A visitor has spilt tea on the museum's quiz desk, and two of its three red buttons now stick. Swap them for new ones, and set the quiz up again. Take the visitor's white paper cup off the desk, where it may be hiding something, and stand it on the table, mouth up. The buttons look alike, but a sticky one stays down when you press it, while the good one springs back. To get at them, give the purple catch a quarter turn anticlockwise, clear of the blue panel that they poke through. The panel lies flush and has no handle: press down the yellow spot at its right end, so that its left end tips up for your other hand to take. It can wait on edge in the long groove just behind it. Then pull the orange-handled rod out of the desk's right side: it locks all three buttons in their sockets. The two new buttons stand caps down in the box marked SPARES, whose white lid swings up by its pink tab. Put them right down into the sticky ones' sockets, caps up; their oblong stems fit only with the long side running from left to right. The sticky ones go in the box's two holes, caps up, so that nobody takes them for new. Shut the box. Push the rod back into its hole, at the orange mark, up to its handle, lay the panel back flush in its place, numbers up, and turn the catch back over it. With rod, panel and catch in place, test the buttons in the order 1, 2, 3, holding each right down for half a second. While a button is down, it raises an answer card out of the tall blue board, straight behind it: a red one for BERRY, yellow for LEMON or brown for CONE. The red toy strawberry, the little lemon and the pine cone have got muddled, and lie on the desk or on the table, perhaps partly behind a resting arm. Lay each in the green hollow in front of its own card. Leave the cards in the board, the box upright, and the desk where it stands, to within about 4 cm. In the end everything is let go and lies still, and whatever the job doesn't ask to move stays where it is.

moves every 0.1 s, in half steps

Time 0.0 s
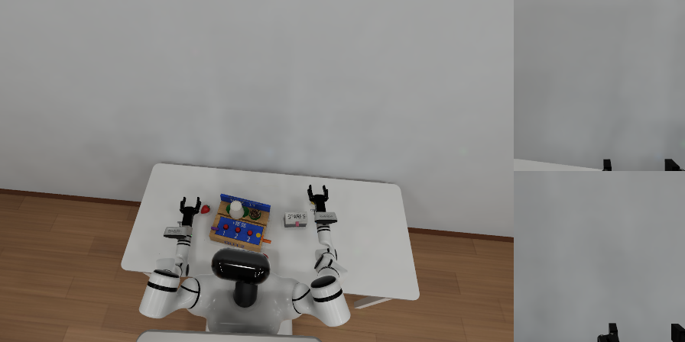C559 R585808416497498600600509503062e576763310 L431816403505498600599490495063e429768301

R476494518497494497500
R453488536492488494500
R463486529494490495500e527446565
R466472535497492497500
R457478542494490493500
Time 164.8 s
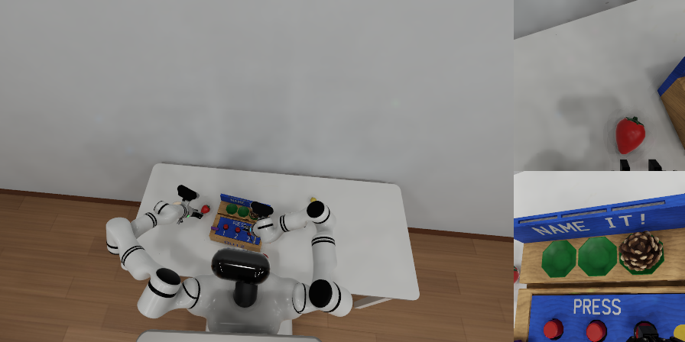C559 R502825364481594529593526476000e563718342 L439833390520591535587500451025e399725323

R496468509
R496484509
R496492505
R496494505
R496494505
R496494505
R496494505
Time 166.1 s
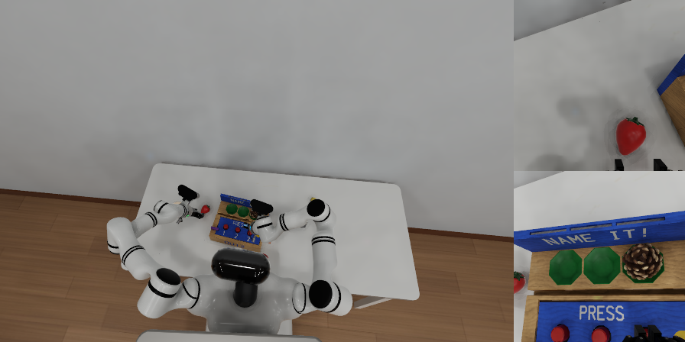C559 R503821367484593533594525477018e561715342 L439833391521591535585500447046e399726324

R511498514522490477540 L514508522501512498524
R513498515525490474534 L515510520501512498506
R510494516528488473521 L515512520498512499500
R509494515526488472510 L518516519498514499500
R505494513522490477500 L519522517499508497500
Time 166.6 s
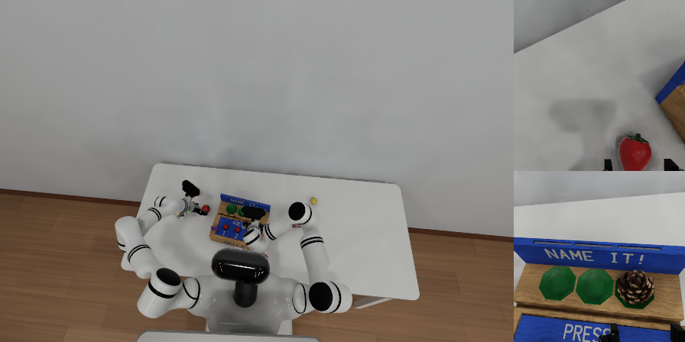C559 R507820372500585552599507488060e547716341 L442836397525591532578501437061e404731326

R504496511515492481500 L516528509
R506498507511494485500 L515526507498502499500
R503500503508496493500 L511514505
L509512504
L505512504
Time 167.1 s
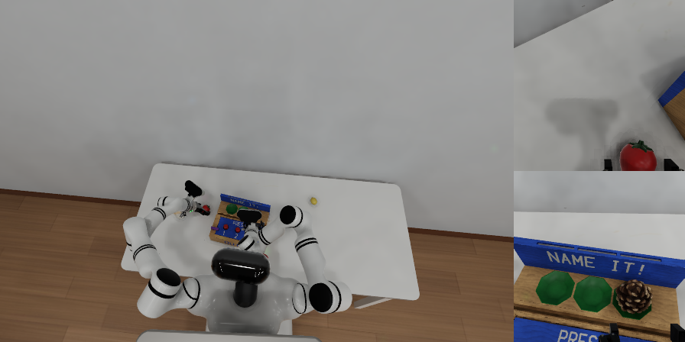C559 R508819373505581559600500492060e541717339 L444841399526591532577500436061e409736328

L507514503
L509514504
L509514504
L507512503
L506506501
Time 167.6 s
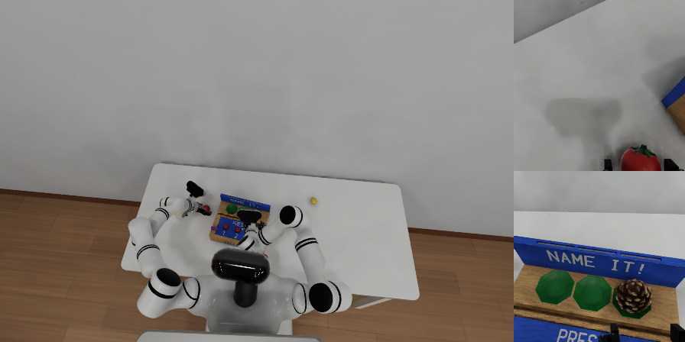C559 R508819373505581559600500492060e541717339 L445844400526591532577500436061e412738329

L503502499
hold
hold
R501502522
R503504546
R506508553
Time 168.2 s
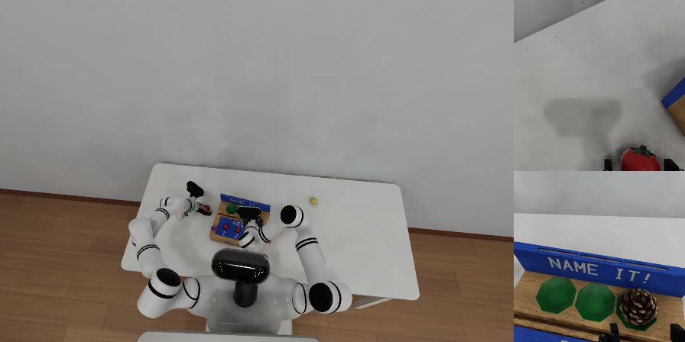C559 R507820379505581559600499493060e542717340 L445844400526591531577500436061e412738329

R510514546
R506512525
R506516516
R503520512
R503520512
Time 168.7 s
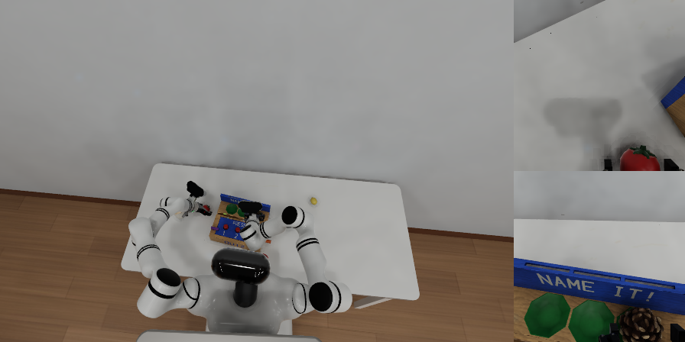C559 R508823385505580559600499492060e543719340 L445844400526591531577500436061e412738329

R499512506
R500512504
R502514505
R504516506
R501514507
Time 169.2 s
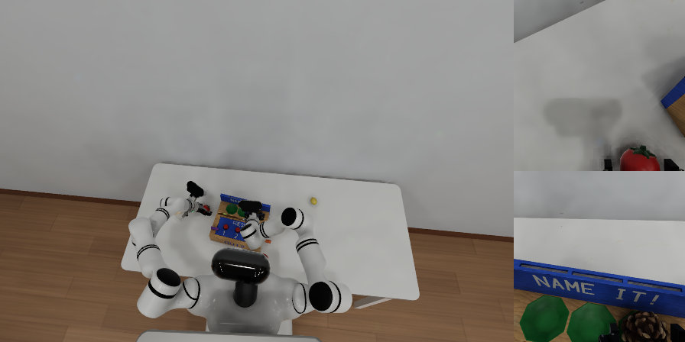C559 R508826387505581559600500492060e543722339 L445844400526591531577500436061e412738329

R501514507
R501510503
R503506499
R501504498
hold
hold
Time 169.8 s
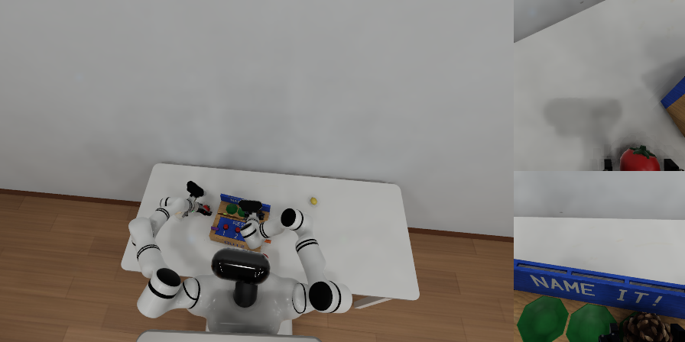C559 R508827388505581559600500492060e542723339 L445844400526591531577500436061e412738329

R503502499498500499471
R503502499498500499471
R500500500500502500480
R500500500500502500485
R500500500500500500485
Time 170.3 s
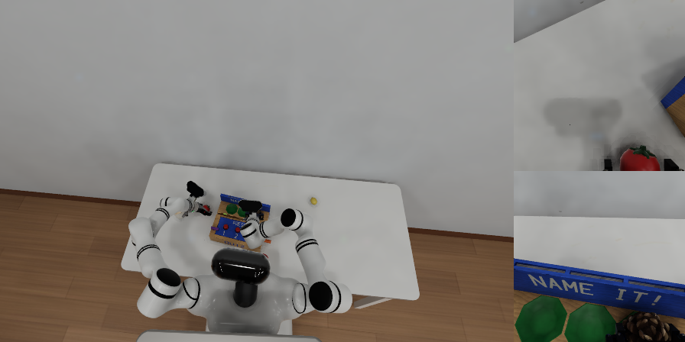C559 R509827388506581559600499492047e542722339 L445844400526591531577500436061e412738329

R500500500500500500485
R498474499
R498448499
R468434512504488500490
R442438517506478501490
R425458514505474502490
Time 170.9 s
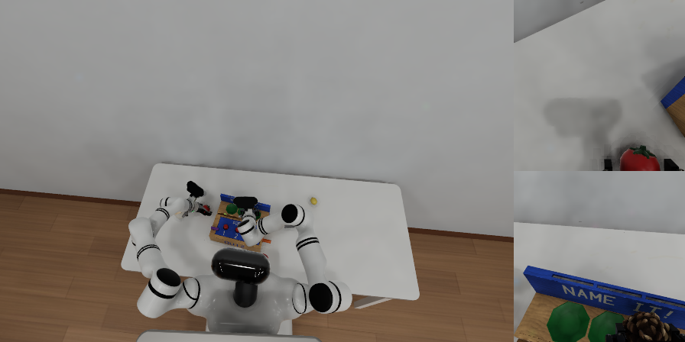C559 R501817389499580560600500502047e542716340 L445844400526591531577500436061e412738329

R428474513506474501490
R437482513506478501490
R430490510505476502490
R426494513506474501490
R443498509504480500490
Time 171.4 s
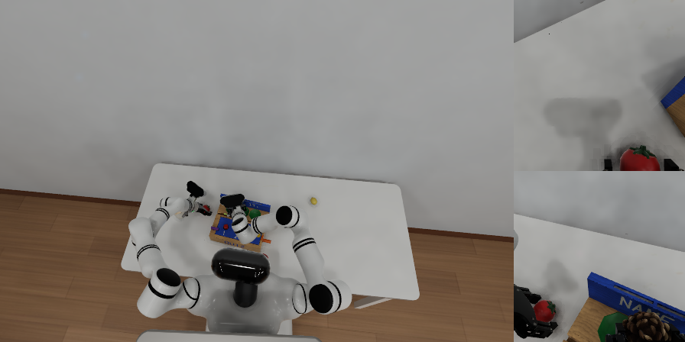C559 R484814392486577562597500523047e537715338 L445844400526591531577500436061e412738329

R465520508502490501490
R478536510502494501490
R485536504
R491532500
R498528504
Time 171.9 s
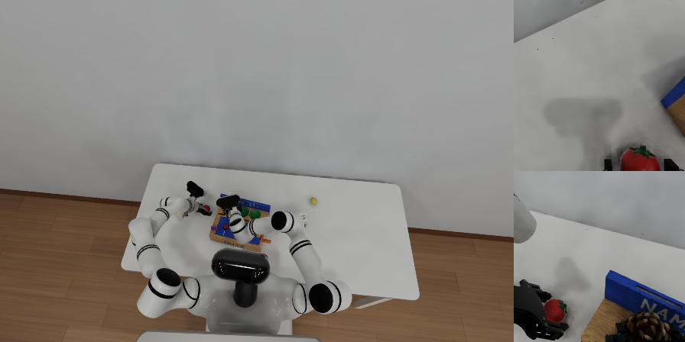C559 R480820394483577562596500527047e534721336 L445844400526591531577500436061e412738329

R501526503
R499522502
R499516502
R498514504
R497514507
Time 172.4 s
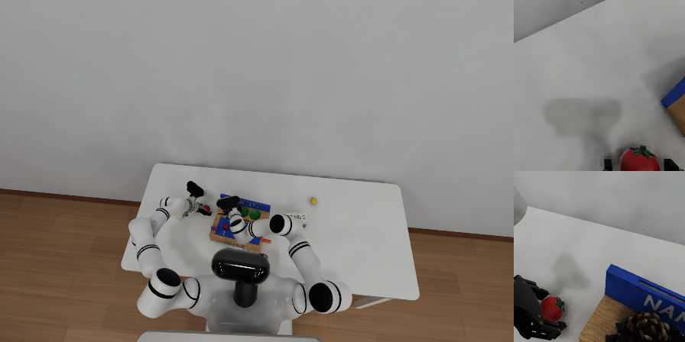C559 R479824395483576562596500527047e533725335 L445844400526591531577500436061e412738329

R499514508
R500512504
R501506503
hold
hold
